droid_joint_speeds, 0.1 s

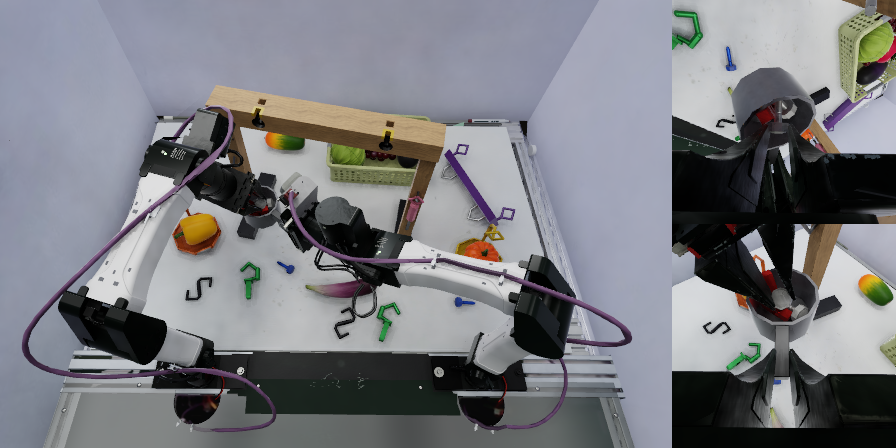R joints 63 90 68 6 10 1, 250 117 239, 59 76 -27, 79 -61 3, 14. L joints -17 82 92 -75 3 -81, 287 176 254, 39 -16 -90, 81 -40 43, 21. Camera -172 21 944, 51 -1 -86, 0 -100 1

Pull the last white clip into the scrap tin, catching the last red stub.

[0.00, 0.00, 0.00, 0.00, 0.00, 0.00, 1.00, 0.00, 0.01, 0.02, -0.02, 0.00, 0.00, 0.89]
